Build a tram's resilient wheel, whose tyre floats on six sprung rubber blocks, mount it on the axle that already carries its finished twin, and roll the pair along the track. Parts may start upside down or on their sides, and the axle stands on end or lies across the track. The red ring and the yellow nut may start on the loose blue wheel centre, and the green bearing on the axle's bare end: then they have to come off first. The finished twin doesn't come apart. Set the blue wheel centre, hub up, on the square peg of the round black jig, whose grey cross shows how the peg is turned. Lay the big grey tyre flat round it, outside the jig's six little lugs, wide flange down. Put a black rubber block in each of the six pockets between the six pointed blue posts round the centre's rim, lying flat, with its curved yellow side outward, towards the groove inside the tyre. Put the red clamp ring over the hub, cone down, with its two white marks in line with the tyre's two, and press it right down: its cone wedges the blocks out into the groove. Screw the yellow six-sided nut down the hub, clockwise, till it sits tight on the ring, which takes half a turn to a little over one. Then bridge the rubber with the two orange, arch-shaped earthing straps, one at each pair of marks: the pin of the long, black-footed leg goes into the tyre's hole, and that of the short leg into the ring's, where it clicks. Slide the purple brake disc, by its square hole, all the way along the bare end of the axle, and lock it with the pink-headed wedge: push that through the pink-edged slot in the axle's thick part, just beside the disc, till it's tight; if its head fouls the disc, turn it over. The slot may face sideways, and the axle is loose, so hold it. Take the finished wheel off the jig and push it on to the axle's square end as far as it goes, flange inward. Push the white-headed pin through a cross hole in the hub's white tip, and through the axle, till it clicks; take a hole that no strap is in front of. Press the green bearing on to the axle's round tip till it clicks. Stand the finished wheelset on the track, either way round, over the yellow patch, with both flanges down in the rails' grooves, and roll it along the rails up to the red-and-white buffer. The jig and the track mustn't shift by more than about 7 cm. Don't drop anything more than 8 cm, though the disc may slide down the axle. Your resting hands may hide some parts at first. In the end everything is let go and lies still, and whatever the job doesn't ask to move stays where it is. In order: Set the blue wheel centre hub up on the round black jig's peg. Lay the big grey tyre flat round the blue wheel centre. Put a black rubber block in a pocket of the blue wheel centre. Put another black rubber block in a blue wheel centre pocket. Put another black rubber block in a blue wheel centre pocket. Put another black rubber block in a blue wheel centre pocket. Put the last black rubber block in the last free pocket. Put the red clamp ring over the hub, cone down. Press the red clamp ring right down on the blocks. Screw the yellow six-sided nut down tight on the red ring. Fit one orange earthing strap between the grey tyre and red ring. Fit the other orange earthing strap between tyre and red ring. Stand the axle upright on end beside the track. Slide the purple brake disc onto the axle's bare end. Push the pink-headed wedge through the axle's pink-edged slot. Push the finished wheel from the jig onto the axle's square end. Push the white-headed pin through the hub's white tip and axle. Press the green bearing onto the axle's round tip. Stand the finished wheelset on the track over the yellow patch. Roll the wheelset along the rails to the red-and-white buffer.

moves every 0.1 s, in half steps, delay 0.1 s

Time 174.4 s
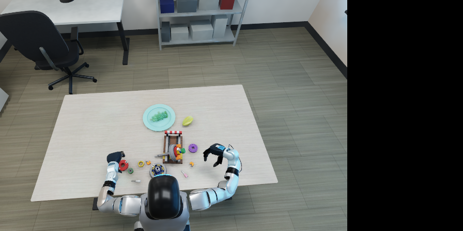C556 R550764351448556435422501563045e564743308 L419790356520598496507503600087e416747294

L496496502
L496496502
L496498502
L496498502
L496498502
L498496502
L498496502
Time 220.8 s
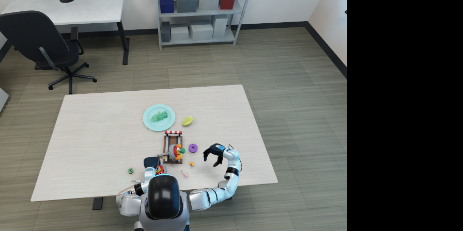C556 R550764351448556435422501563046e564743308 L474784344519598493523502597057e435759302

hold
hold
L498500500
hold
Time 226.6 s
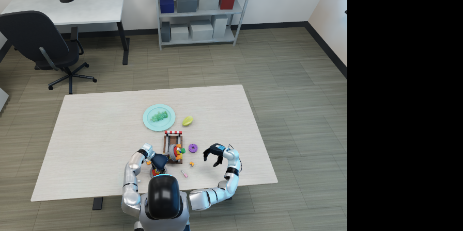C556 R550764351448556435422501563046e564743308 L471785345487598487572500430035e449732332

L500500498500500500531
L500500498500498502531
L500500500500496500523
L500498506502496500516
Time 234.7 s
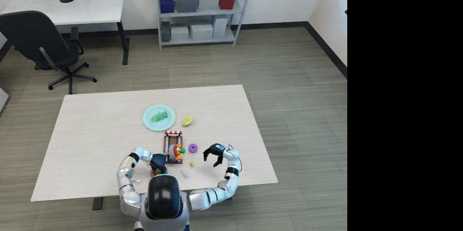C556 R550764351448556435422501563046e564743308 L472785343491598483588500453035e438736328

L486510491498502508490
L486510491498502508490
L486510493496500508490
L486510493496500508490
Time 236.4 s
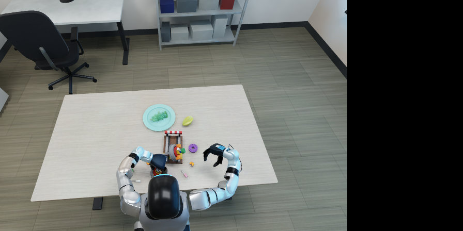C556 R550764351448556435422501563046e564743308 L472784343490598484588502453053e437736328

L504444498500496498505
L506440498500492496505
L502442504502476496484
L499444510504464496484
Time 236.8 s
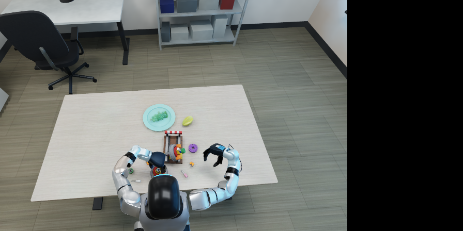C556 R550764351448556435422501563046e564743308 L471776343489598485590503457052e432732326

L491458518504456498490
L487468521504456498495
L480484531506454498500
L474494539506454498500
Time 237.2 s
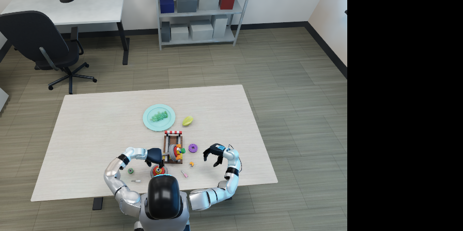C556 R550764351448556435422501563046e564743308 L468769346493599486598505480042e424729322

L470508544506454498500
L466514546508454498500
L461526548508452498500
L459534548510452501500
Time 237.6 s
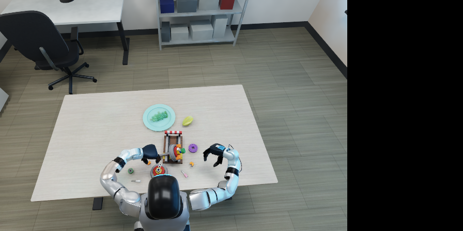C556 R550764351448556435422501563046e564743308 L463771352497599488600504508042e420730318

L464544546510452501500
L466550542510452503500
L472552535510454503500
L479550527510460503500
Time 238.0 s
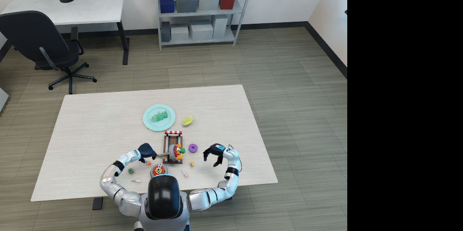C556 R550764351448556435422501563046e564743308 L458780357499600491594504535042e419734316

L483540521508466502500
L491532514506480502500
L493528510504488502500
L494526506504492502500
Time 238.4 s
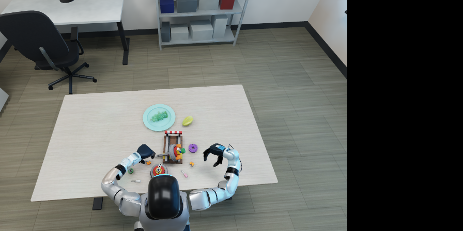C556 R550764351448556435422501563046e564743308 L457786360500600495586502551042e420738314

L492526502502494502500
L492524500
L494522500500496504500
L494524498
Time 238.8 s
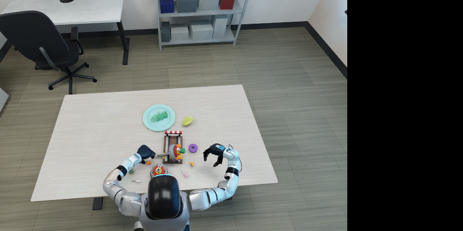C556 R550764351448556435422501563046e564743308 L457790361501600496584501554042e421740314

L494522498
L492516498
L494510498
L496508496
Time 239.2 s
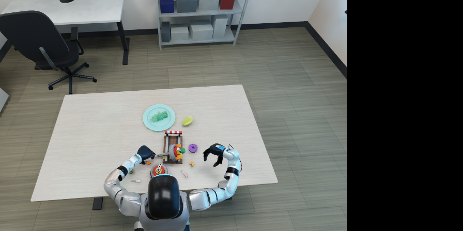C556 R550764351448556435422501563046e564743308 L456792361500600496584502555042e422741314

L496508496
L496508496
L496508496
L498508496
L498508496
L496506496
L496506496
L496506496
L496506498
L496506496
L496516498
L496526498
L492530500
L492528500
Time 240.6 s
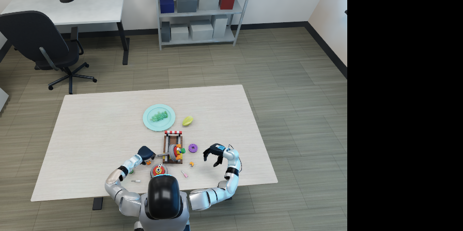C556 R550764351448556435422501563046e564743308 L457794361501600496584502555042e423742315

L494524498
L494524498
L494522498
L494524498
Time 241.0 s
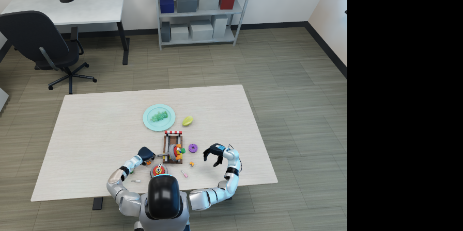C556 R550764351448556435422501563046e564743308 L456797361500600496583502555042e425744315

L494518498
L494512498
L496506498
L496506498
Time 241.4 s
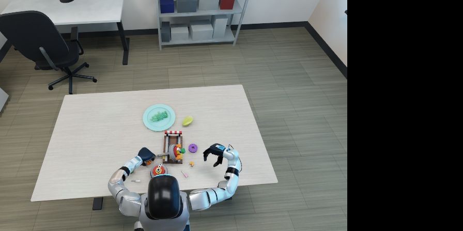C556 R550764351448556435422501563046e564743308 L456799361501600496584501555042e426744316

L496506498
L496506498500502504471
L496506498500502504471
L496506498500502502479
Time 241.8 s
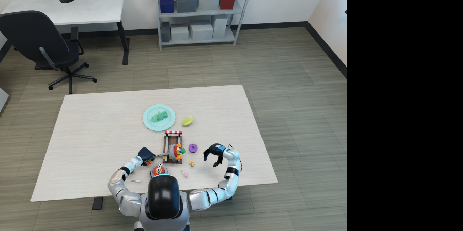C556 R550764351448556435422501563046e564743308 L456799361501600496584502555029e426744316

L498504498500502502491
L498504498500502502492
L498504498500502504492
L498504498
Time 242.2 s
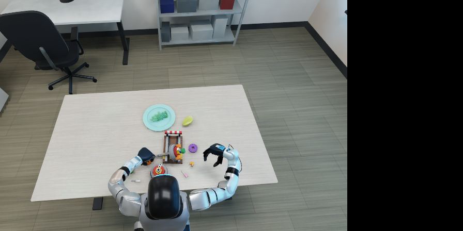C556 R550764351448556435422501563046e564743308 L456800361501600496584502554024e426744316

L498504498
L498504498
L498504496
L498504498
L498504498
L496504498
L496504498
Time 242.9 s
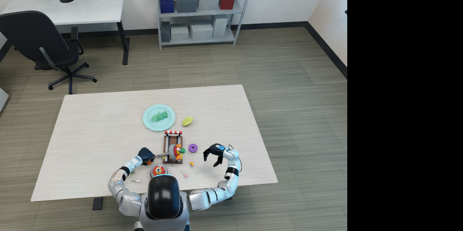C556 R550764351448556435422501563046e564743308 L456800361500600496584502554024e426744316

L496504498
L498504498
L496504498
L496504498
L496504498
L498484498
L496466498
L504452498496498494490
L510448501491496484490
L516448499483494473490
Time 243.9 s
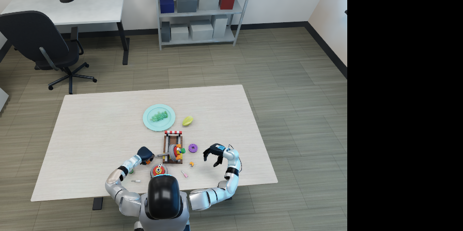C556 R550764351448556435422501563046e564743308 L455794361500600494584503554024e423742315

L520446497478492467490
L532444494474492463490
L536442494474490461490
L547438490474490461490
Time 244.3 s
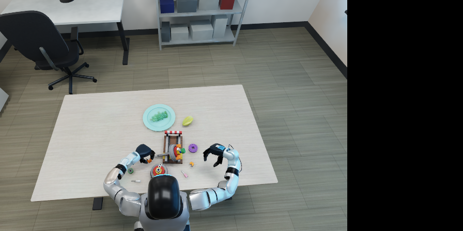C556 R550764351448556435422501563046e564743308 L459786360518597481581496558024e422740315

L551436489474490461490
L557438487474490463490
L559438485474490463490
L539458490483492475490
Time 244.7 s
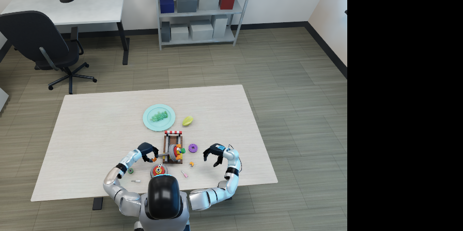C556 R550764351448556435422501563046e564743308 L467776358539586468576489564024e422740315

R474480505512500493476 L543458488481494473490
R451460510527502483476 L551454487478492469490
R435446513529500481484 L555452487478492467490
R431440516529502485493 L549458486479492471490
